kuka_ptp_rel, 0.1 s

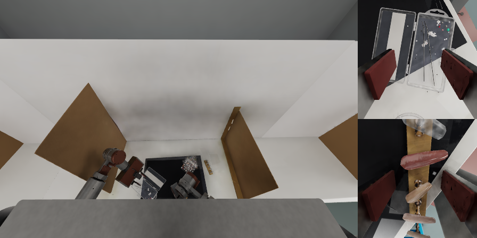R joints 106 -100 -140 -65 6 83 109, 184 -23 14, 1 0 -100, -86 -51 0, 50. L joints -82 -94 112 -105 -19 100 92, 287 228 108, -18 -39 -90, -90 44 -1, 50. Torso joints 252. Base. Camera 63 -3 970, 66 -1 -75, -1 -100 1

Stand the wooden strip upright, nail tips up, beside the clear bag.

R: PTP_REL {A1 0.47, A2 0.14, A3 -0.68, A4 0.14, A5 0.58, A6 -0.05, A7 0.36}
R: GRIP(50.8)
L: GRIP(50.6)
